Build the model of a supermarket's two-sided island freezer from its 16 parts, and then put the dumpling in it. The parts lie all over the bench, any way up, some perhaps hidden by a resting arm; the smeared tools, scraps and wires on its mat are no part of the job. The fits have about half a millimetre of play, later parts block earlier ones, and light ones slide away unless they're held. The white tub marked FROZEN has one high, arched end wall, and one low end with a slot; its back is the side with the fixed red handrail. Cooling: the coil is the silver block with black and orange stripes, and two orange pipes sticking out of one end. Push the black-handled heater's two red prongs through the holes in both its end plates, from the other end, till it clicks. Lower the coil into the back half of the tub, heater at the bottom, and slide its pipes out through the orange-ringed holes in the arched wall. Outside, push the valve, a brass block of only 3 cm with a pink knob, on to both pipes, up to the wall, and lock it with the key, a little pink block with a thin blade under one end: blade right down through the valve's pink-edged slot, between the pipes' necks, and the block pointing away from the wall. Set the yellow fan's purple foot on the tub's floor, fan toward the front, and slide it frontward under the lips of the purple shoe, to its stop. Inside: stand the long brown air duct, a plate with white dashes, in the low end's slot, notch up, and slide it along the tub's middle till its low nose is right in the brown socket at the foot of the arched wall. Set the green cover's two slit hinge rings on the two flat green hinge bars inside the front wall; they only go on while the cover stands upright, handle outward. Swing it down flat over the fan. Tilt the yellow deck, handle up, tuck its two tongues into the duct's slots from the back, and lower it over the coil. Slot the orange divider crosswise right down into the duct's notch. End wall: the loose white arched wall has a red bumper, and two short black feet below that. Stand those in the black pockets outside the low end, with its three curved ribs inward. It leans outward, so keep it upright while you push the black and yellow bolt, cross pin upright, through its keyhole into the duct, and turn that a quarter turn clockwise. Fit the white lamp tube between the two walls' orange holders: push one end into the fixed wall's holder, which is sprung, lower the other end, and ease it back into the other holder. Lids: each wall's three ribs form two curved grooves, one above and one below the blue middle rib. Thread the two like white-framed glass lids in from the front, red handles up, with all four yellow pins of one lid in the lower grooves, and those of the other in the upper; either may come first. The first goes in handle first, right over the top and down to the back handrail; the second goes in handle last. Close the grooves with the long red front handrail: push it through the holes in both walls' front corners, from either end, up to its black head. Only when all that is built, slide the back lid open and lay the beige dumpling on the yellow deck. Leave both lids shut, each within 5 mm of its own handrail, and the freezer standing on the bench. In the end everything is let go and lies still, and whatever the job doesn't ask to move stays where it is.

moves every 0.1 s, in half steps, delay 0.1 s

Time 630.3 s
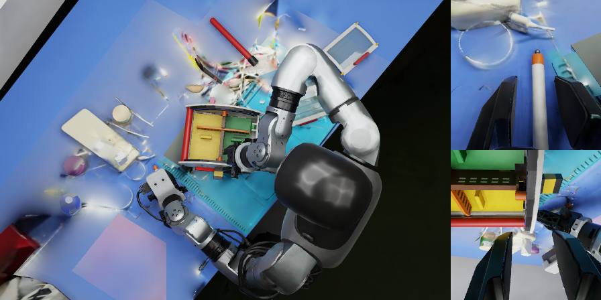C580 R505768298451587512482503402031e545719336 L464801297464563569587496549031e515769235

L502500506
L502500506
L502498506
L503500505
L503500505
L502498503
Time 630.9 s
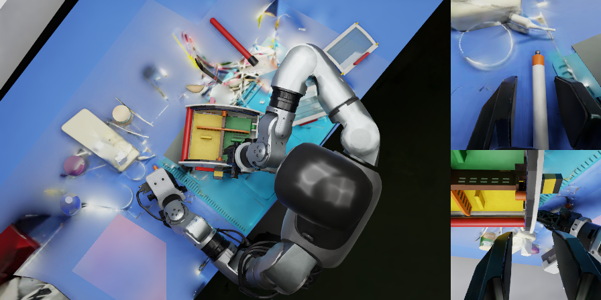C580 R505768298451587512482503402031e545719336 L464801297464563568587497549031e515769235

L502500503500500500469
L502500503500500500469
L498500501498500501483
L497500499498500501491
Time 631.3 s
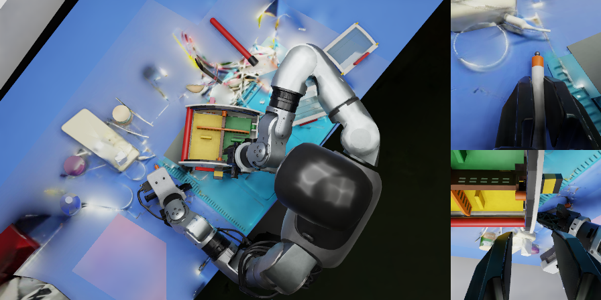C580 R505768298451587512482503402031e545719336 L465801297465563569587496549010e515769235

L499500498498500501491
L499500498498500501491
L498490494
L501480490
L501470487
